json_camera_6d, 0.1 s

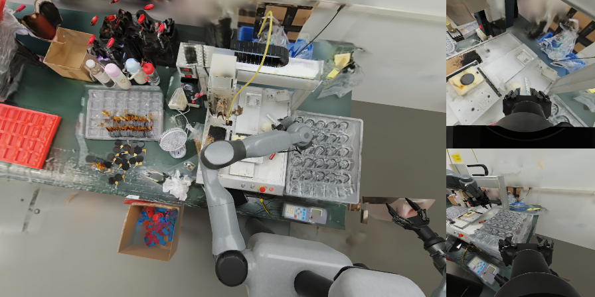R 732 224 957, -20 -67 72, 97 -22 7, 89. L 267 -132 1160, -14 -29 95, 78 -62 -8, 37. Camera 1334, 0 -19 -98
{"right": {"position": [0.732, 0.224, 0.957], "rotation": [-0.115, -0.713, -0.692, 0.972, -0.223, 0.069], "gripper": 0.089}, "left": {"position": [0.267, -0.132, 1.160], "rotation": [-0.610, -0.728, -0.314, 0.780, -0.621, -0.077], "gripper": 0.037}}

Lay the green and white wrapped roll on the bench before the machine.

{"right": {"position": [0.732, 0.224, 0.957], "rotation": [-0.115, -0.713, -0.692, 0.972, -0.223, 0.069], "gripper": 0.089}, "left": {"position": [0.272, -0.143, 1.181], "rotation": [-0.655, -0.698, -0.290, 0.743, -0.665, -0.078], "gripper": 0.036}}
